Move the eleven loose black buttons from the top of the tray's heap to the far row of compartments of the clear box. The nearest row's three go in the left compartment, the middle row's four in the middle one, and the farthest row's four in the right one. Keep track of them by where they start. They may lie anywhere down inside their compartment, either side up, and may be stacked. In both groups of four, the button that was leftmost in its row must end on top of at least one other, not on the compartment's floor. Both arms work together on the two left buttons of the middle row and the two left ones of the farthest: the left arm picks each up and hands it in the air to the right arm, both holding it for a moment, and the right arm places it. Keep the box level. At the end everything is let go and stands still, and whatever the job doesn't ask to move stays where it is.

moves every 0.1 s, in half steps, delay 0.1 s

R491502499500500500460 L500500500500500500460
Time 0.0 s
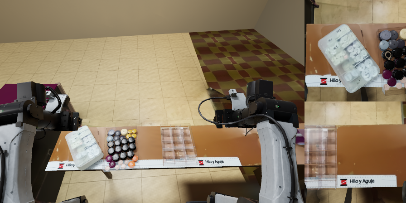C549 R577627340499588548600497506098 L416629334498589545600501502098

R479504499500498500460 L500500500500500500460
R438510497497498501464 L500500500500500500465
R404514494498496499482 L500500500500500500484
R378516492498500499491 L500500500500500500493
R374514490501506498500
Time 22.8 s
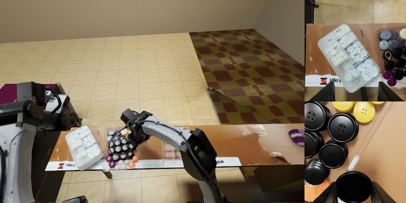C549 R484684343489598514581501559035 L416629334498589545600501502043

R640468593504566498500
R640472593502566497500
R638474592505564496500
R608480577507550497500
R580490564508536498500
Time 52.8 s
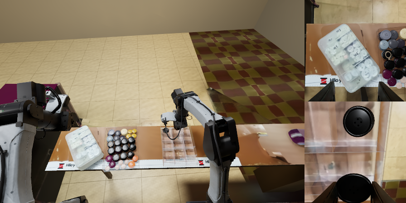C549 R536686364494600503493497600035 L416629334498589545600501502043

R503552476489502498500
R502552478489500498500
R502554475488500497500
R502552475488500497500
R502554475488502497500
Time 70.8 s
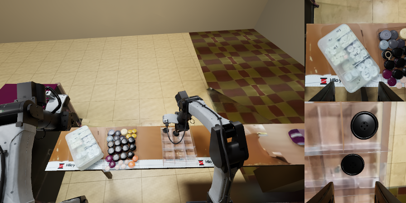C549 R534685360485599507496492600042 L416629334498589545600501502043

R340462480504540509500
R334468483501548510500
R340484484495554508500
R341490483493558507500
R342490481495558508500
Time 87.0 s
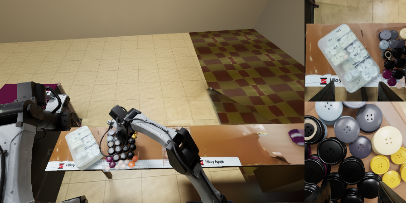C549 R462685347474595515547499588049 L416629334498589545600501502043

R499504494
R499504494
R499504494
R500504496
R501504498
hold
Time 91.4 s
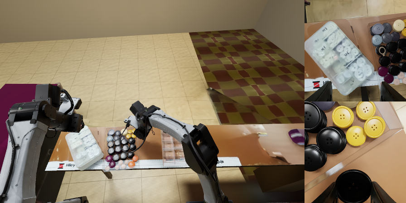C549 R487686352477596512539498592035 L424639337503593537599501490049

R654458521503452499500 L579644528459540512500
R654460521503452499500 L579642528461542513500
R655462520504452498500 L579642528461542513500
R653464520504452498500 L578644526461542513500
R651468519506452499500 L567626518469536511500
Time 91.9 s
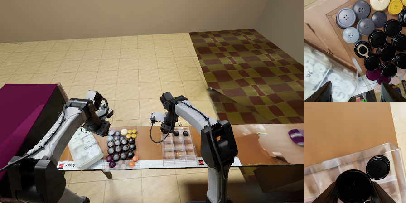C549 R521684358482598502519502598035 L442668344505599509592499462049

R650470524506452499500 L555606511478528510500
R620476523509458501500 L534568502489516507500
R592486527512464500500 L520550494492510505500
R554502515509474501500 L508532491495504504500
R532510509506482501500 L503526492495502504500
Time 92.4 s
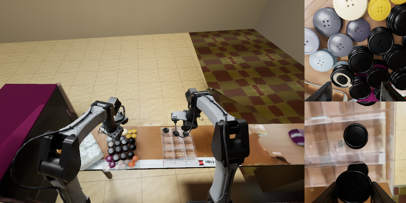C549 R547683361485599497500503600035 L452684347502600498586497449049

R519508503503488502500 L500522493495502504500
R515508498502492501500 L500520493495502504500
R513506494 L500518493495502504500
R511504493 L500516493495502504500
R511502493 L500516493495502504500
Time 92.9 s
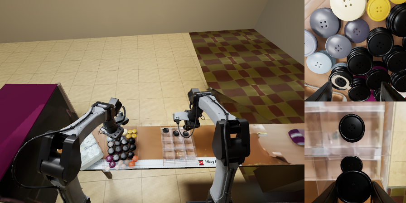C549 R550684363485599499494500600035 L452685346502600498586497449049

R511502493 L500516493
R511502493 L499514494
R509502494 L499508497
R502498497
R499494497
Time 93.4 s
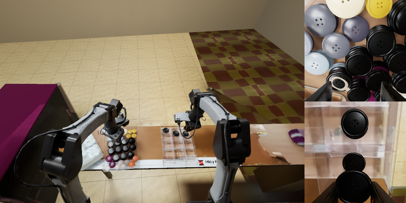C549 R551685362485599498493501600035 L452687346500600496585497448049

R498494499
R497494501
R499492502
R499492502
R499492502
R499492502
R499492502
R499492502
R500502500
R503512499
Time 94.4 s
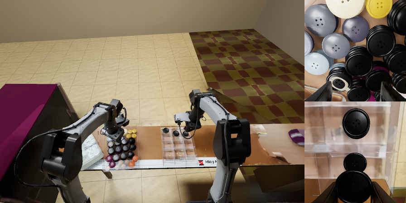C549 R551685362484599498493501600035 L452687346500600496585498448049

R502530497 L502514501
R503542495 L503526502
R501536494 L504526498
R501534494 L502524497
R501534494 L503518499
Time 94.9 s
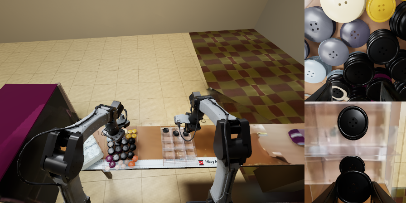C549 R552690362484599500493498600035 L453691346500600496585498448049

R500536493 L503516499
R501538491493500500500 L501516498
R500536493493500500500 L501514498
R500538493493500500500 L501514498
R501540491491500499500 L501516498
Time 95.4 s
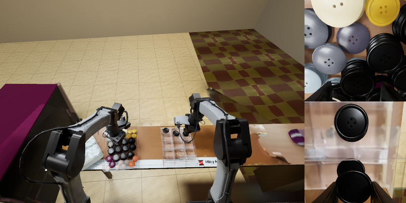C549 R551692362484599502493497600035 L453695346500600496585498447049

R502538489491500499500 L500512500
R501536491491500499500 L498506499
R501534491489500498500
R501532491489500498500
R501532491489500498500
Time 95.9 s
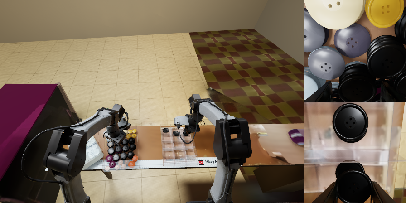C549 R551693362483599502493496600035 L453697346500600496585498447049

R501530491491500499500
R500522493494500499500
R500512496
R499506497
R499506497
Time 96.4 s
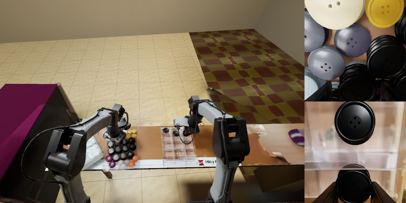C549 R552697362484599499493500600035 L453697346500600496585498447049

R501504498
hold
hold
hold
R500500500498500499514 L500500500500500500484
R500500500498500499514 L500500500500500500484
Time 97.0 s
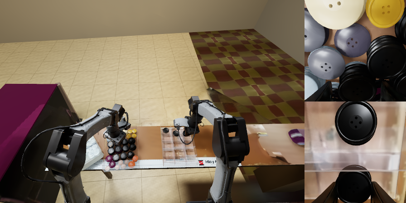C549 R552697361484599499493500600038 L453697346500600496585498448045

R500500500500500500508 L500500500500500500492
R501496503
R500496500
R499496502
R499496502
R501496503
R501476503504500500500 L502490501503500499500
R499458502509500501500 L502480501507500497500
R500422504521500501500 L502450504515500495500
R500388507529500502500 L505420508524500492500
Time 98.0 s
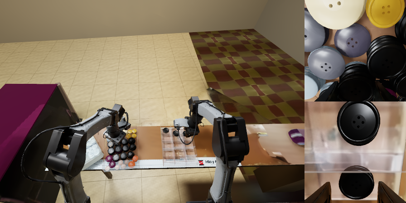C549 R552697361484599499493500600048 L453696345500600496585498448036

R487384501532496513500 L522406514526502474500
R474402493528490523500 L539410513522504457500
R444430479525478546500 L566424508514510433500
R422442474527468566500 L582426509511516415500
R403440470530460580500 L596420506512520401500
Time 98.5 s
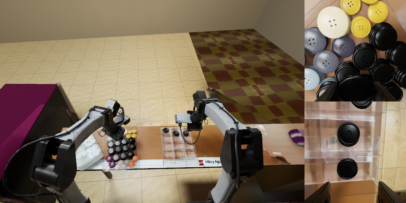C549 R548680361471594516490481598048 L459684348521598508584486447036

R391432467532456588500 L605414502512524394500
R384424463533452594500 L610408498511526391500
R385418461532452596500 L609402495512526390500
R388414456532452596500 L605400490509526388500
R390410453531452597500 L601400483505526387500
